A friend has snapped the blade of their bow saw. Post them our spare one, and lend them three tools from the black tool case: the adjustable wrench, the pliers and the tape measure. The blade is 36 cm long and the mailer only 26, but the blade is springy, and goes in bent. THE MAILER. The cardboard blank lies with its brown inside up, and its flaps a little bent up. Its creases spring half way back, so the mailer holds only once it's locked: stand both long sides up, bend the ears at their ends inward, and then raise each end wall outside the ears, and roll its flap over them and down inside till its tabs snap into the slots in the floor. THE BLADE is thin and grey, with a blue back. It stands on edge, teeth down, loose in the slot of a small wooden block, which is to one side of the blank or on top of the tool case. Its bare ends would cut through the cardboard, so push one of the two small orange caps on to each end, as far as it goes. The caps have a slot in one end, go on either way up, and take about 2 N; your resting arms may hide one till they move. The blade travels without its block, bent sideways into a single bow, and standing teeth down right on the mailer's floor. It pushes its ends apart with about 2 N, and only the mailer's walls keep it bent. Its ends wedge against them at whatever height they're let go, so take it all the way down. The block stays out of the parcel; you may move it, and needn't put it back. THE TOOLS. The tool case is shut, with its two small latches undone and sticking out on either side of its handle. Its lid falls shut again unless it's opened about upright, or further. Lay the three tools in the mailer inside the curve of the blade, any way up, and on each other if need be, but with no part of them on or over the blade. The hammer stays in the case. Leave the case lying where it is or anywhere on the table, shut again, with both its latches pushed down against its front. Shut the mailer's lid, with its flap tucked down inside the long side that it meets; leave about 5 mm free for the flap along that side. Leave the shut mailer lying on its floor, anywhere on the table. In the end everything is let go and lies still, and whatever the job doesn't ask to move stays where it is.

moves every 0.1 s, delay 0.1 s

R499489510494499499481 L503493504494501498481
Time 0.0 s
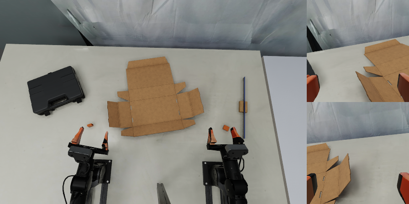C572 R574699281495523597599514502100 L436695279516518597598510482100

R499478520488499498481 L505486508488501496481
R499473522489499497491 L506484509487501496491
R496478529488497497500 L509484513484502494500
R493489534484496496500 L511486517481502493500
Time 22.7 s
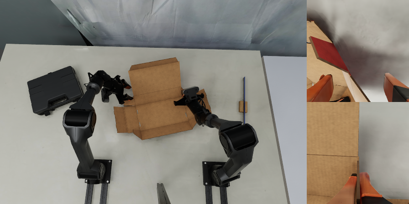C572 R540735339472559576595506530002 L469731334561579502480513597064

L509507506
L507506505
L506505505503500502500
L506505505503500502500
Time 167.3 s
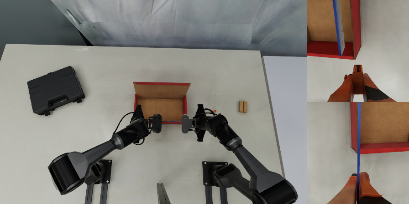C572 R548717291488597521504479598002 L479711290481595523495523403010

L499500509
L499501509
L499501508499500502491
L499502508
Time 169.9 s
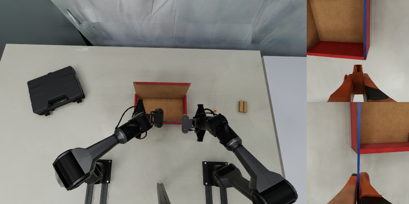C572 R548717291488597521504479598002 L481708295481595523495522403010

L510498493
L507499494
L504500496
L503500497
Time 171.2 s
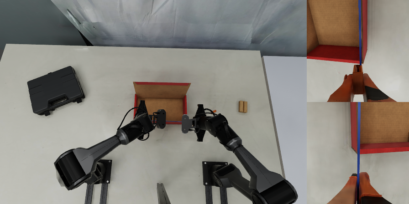C572 R548717291488597521504479598002 L483708293482596522496522403010

hold
hold
L503501498
L506501497
L506501498
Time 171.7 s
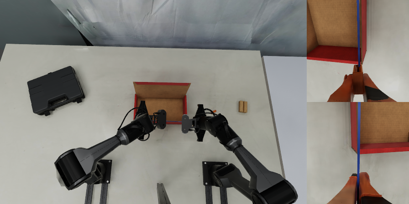C572 R548717291488597521504479598002 L484708293482596522496522402010

L506500499
L504499500
L504499501
L502502501
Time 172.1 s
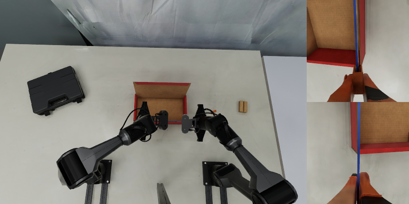C572 R548717291488597521504479598002 L486709292482596522496522402010

L501504502
L501505502
L501505502
L501504501500501495491
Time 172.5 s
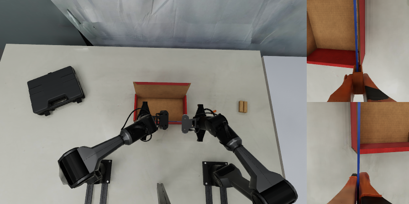C572 R548717291488597521504479598002 L486710292481596521496521402010

L503504501500502491491
L504503501500503487491
R498500499 L504501502500504485491
R498500499 L505500501501504485491
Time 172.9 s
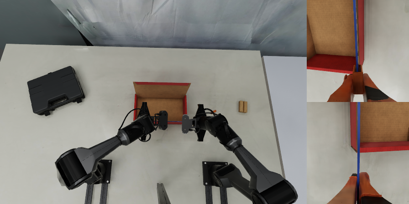C572 R548717292489597522503479598002 L487711292490597521497521402010

L505498501501505484491
L504498501501503489491
L502497502501502493491
L501497502501501497491
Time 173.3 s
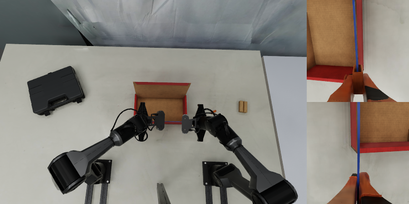C572 R548717292489597521503479598002 L488711292504598520496520402010

L500497502
L501497502
L501497502
L501497502
L501497503
L501497502
L501497502
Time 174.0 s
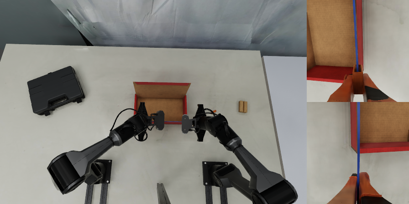C572 R548717291489597521503479598002 L488711292504598520496520402010

L501498502
L501498502
L501498502
L504498502502501498509
L506498502
L509499501501501496500
L513500501501501495500
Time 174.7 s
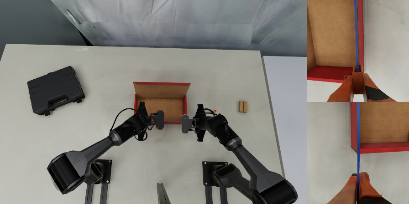C572 R548717291489597521503479598002 L488711292505598520496521402011

L515500501501502494500
L516500501501502495500
L515500500501502496500
L511500500501502497500
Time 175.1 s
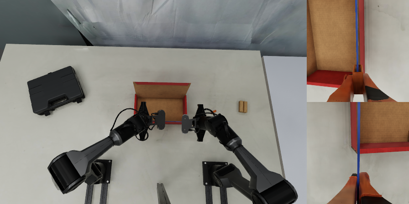C572 R548717291489597521504479598002 L490711292508598521497521402011

L510499501501501497500
L507499501501501498500
L504498501501501500500
L502498501
L501498501501501501500
L501498501501501501520
L502498501501501501520
L502498500501500500510
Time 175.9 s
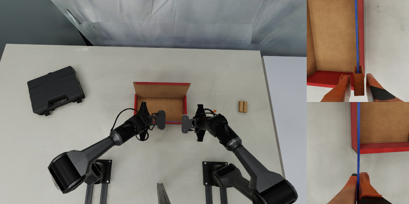C572 R548717291488597521504479598002 L491711292508597521497521402029

L501499500
hold
hold
hold
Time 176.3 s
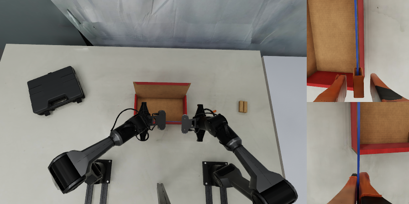C572 R548717291488597521504479598002 L491711292509597521497521402030

hold
hold
hold
hold
hold
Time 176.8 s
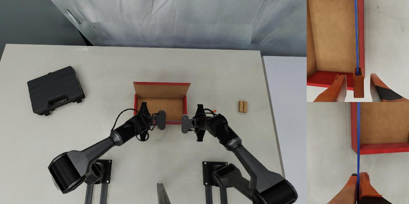C572 R548717291488597521504479598002 L491711292508597521497521402030

L511500500500501498500
L521501500500502495500
L529502501500502492500
L533503501499502490500
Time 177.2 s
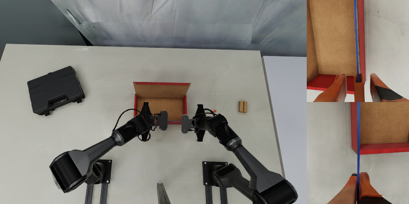C572 R548717291488597521504479598002 L495711292512597522495523403030

L534503500499502490500
L534503499499502490500
L523502499499501493500
L513501500499500496500
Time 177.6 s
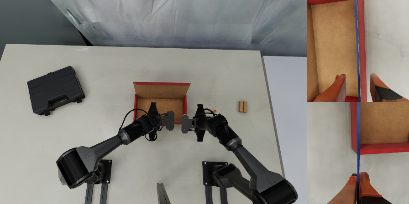C572 R548717291488597521504479598002 L505712292521595521496522403030

L506500500499500498470
L504501501500500499470
L503501500500500499485
L503501500
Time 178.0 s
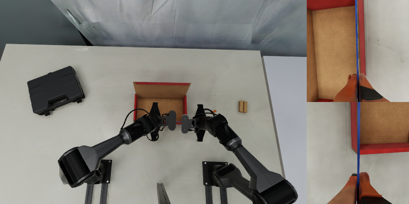C572 R548717291488597521504479598002 L506712292522595521496522403002

L503501500
L503501500
L503501500
L503501500
R500500500500500500533 L502500500
R500500500500500500533
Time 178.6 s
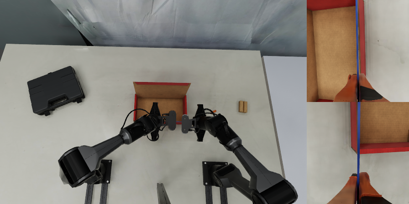C572 R548717291489597521503479598012 L506713292523595521496522403002

R500500500500500500522
hold
hold
hold
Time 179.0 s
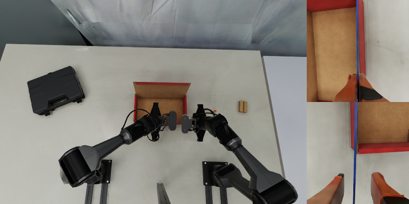C572 R548717291489597521503479598033 L507713292523595521496522403002

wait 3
R502485496
R504471492
R504470491
R514484492497508500500
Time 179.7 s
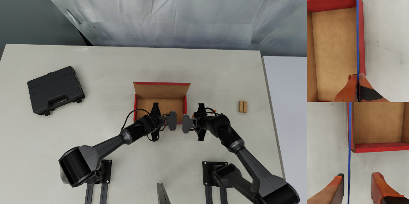C572 R548710291488597523503477597033 L507713292523595521496522403002

R523496496496517500500
R526501498496521500500 L486500504498500501499
R526503498496520500500 L471500509497500501499
R524504497496518499500 L462501510496500502499
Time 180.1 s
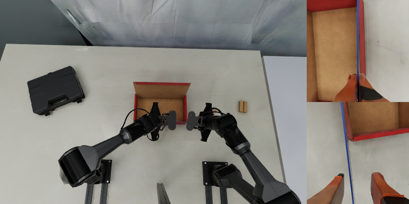C572 R553708291490597523519480596033 L505712293523595520496521402002

R521505497496517499500 L457502507495500502499
R518506498496517499500 L455502504495501501499
R515507498496517499500 L457502502495501501499
R515508498496517499500 L457502499495501499499
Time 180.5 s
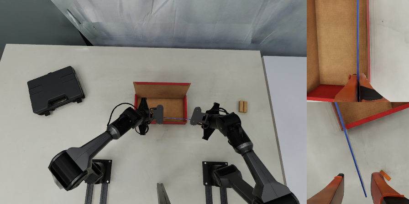C572 R559708292495597523539481590033 L490711298524596516496517402002

R515509498496518499500 L456502496495501498499
R515509499496517499500 L457502494495502497499
R513510499496518499500 L458500491497502496499
R511511500496518499500 L458499489498502494499
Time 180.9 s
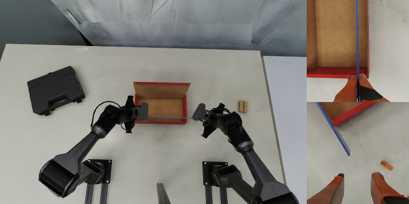C572 R562709293499598522555482582033 L476711298528595513497514401002

R509511501497518499500 L460500488499502493499
R509511502497520500500 L475501490499502495499
R510511504498523500500 L490502491498502498499
R509512506499524500500 L498503492497502499499
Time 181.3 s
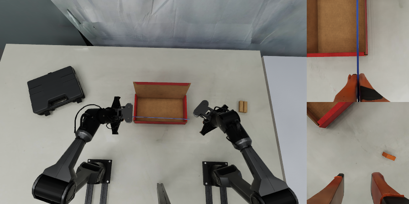C572 R565712293503598519572484568033 L466709297534593515497517401002

R510512507500525499500 L499503493497501500499
R510511508500526499500 L500503493
R509511507501526500500 L499504494
R509510507501525500500 L499504494
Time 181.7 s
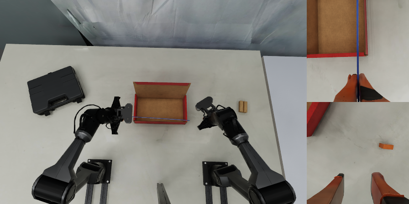C572 R567715295509598518588484544033 L466709297534593515496517401002

R508509508502525500500 L499504494
R508509508502525499500 L499504493
R508509508503525499500 L499504493
R508509509504525499500 L500504493
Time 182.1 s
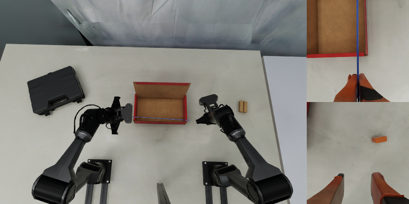C572 R570717298514598516597483517033 L466709297534593514496517401002

R507509509504524499500 L500504494
R507509509504524500500 L499503494
R506509509504524500500 L499503494
R506509508505524499500 L499504494
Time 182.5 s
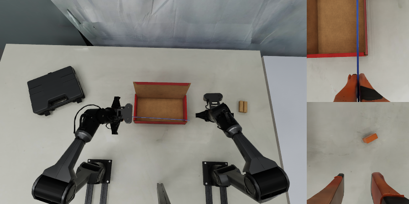C572 R572720300519597516598482489033 L466709297534593514496517401002

R506509508505525499500 L499503494
R507509508505525499500 L499503494
R507509508506524499500 L500503494
R507509508506524499500 L500503494
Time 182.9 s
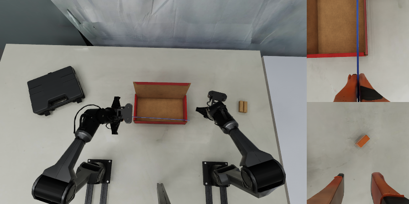C572 R574723303525596516590483461033 L466709297534593514496517401002

R506509508506524499500 L499503494
R506509508507524499500 L499503494
R506509507507523499500 L499503494
R507509507507523499500 L500504494
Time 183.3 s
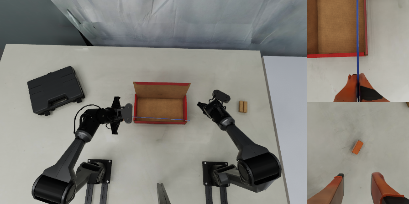C572 R575725305530594515576486436033 L466709297534593514496517401002

R507509507507523499500 L500503494
R505506505505515499500 L499503494
R504506505505514499500 L499503494
R504506505505514499500 L499503494
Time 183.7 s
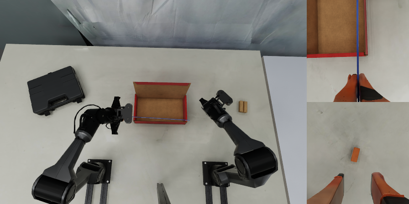C572 R577727307533593515562491422033 L466709297534593514496517401002

R504507504505514499500 L499503494
R505507504505515499500 L500503494
R505507504506516499500 L500503494
R505507504505515499500 L499503495
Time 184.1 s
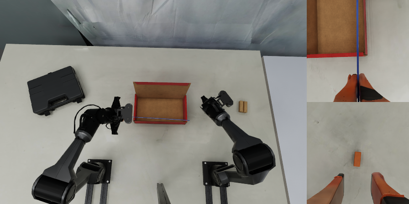C572 R577729309536592516546498411033 L466709297534593514496516401002

R504505503503509499500 L499503495
R503503501501504499500 L499503495
R502502500 L500503495
R502502499 L500503495
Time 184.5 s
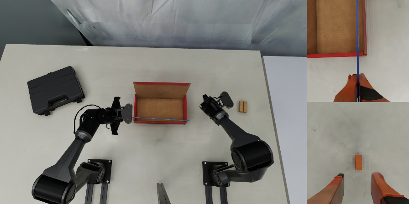C572 R578730310537591516538501408033 L466709296534593514496516401002

R502502499 L500503495
R502502499 L499503496
R502502499 L499503496
R502502500 L499502497
R502502499 L500501497
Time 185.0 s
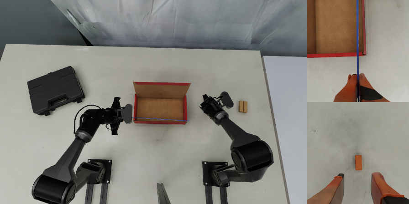C572 R578730310537591516538500408033 L466710296534593513496516401002

R502501499 L500501497
L500501497
L500501497
L500501497
L500501498
L500501498
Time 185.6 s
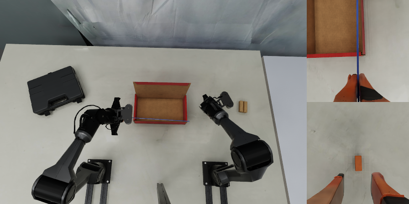C572 R578730310538591516539500408033 L466710296534593513496515401002

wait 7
R503511501500498499500
R506521502500497499500
R508529504500497500500
R509531505501497501500
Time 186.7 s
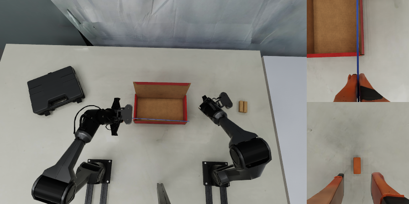C572 R579736310538591516542499409033 L466710295534593512496515401002

R510528506
R510526507
R507516505501500501467
R504507503501501501467
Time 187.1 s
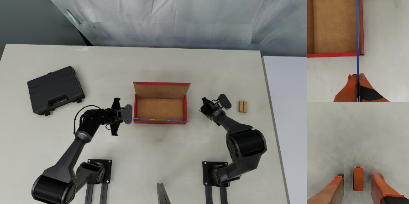C572 R582744311538591517544499410026 L466710295534593512496515401002

R501502501501501501482
R501501500500501501491
R501501500500501500491
R501501500500501500491
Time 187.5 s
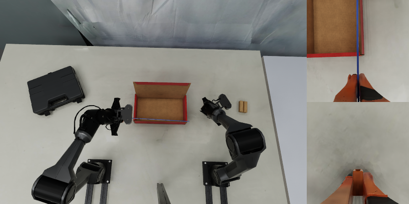C572 R583745312538591518544499410010 L466710295534593512496515401002

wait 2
R501486500
R501471500
R498464499498493499491
R495464499497485499491
R493469498495479498491
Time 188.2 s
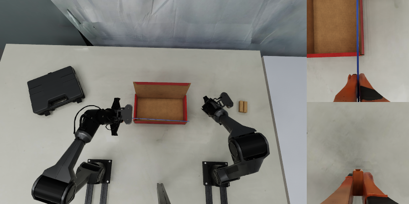C572 R582737311537591518549497413010 L466710295534593512496515401002

R491471497495477498491
R490472496494476497491
R490473495494476497491
R490475494494476498491
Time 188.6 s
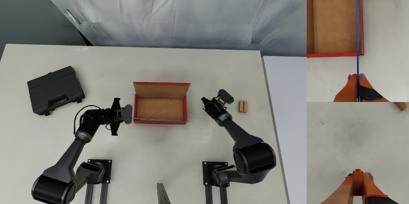C572 R580730310535591520567491426010 L466710295534593512496515401002

R490476493494476498491
R489478492494476498491
R489478492495476498491
R489480491495476499491
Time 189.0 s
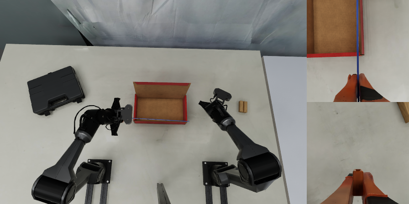C572 R578724308532592522584484448010 L466710295534593512496515401002

R489481490494476499491
R489483488494476499491
R488484488494476499491
R488485488494476499491
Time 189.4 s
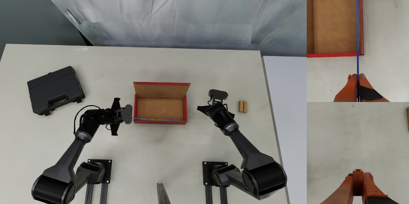C572 R575718305527593524594479473010 L466710295534593512496515401002

R488487487494476499491
R488487487495476499491
R488488487495476500491
R488489486495475500491
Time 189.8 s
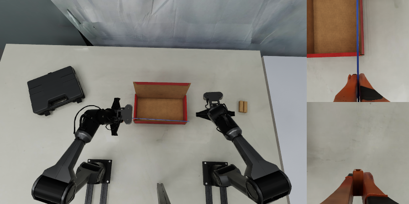C572 R571714301522595524597477503010 L466710295534593512496515401002

R488491485495475500491
R487492485495475500491
R487492485495475500491
R487493485496475500491
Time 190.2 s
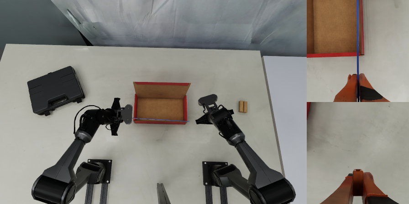C572 R568712297517596523593477528010 L466710295534593512496515401002

R487493485496475500491
R486494486496475500491
R486494486497475501491
R486494486497475501491
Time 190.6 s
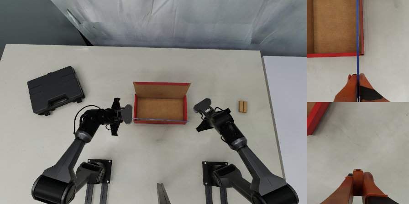C572 R565711293512597521582478553010 L466710295534593512496515401002

R486494486497475501491
R485495486497474501491
R485496486498474502491
R485496486498474502491
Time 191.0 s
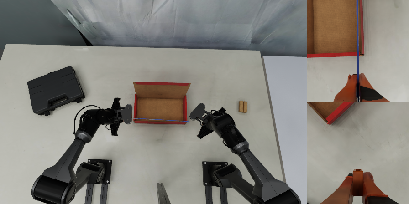C572 R561710289505598520561481577010 L466710295534593512496515401002

R485496486499475502491
R485496487499475502491
R485496487499475502491
R489497490499482502491
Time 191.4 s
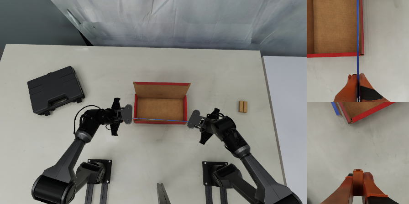C572 R557709285499598518538484591010 L466710295534593512496514401002

R489497491500484502491
R489497491500485502491
R489497491500484502491
R489497491500484502491
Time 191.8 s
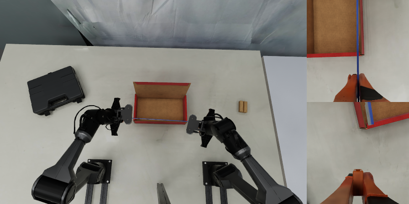C572 R555709283496599517524485596010 L466710295534593512496514401002

R490497491500485502491
R490497491501485503491
R491498492501487503491
R493498494501491502491
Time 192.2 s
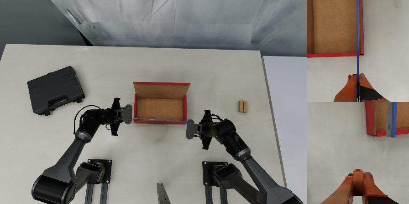C572 R552709281493599515509485599010 L466710295534593512496514401002

R495497497501495502491
R496497498501498502491
R496497498
R496497498
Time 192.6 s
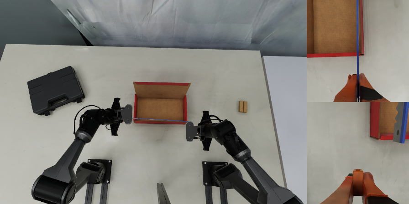C572 R552709280492599515504485599010 L466710295534593512496514401002

R496497498
R497497499
R497497499
R497497499
R496497498
R496497498
R497497499
R497497499
R498497499
R498498499
R498498499
R497498499
R497498499
R498498499
R498498499
R498498499
R497496508
R497494516
